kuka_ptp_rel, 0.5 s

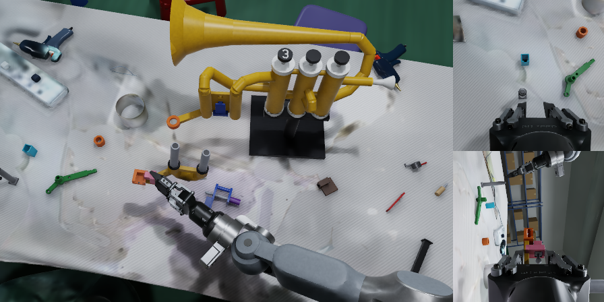R joints -31 79 -64 79 -42 -10 28, 386 301 161, 41 90 10, 6 -14 99, 35. L joints 64 14 23 -68 -81 22 41, 318 710 121, 30 -9 -95, -11 -99 6, 31. Camera 95 58 1046, 41 9 -91, 21 -98 0

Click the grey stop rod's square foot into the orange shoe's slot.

R: GRIP(0.0)
L: PTP_REL {A1 4.37, A2 -1.78, A3 -3.81, A4 0.51, A5 -0.43, A6 2.00, A7 -4.81}
L: GRIP(31.9)
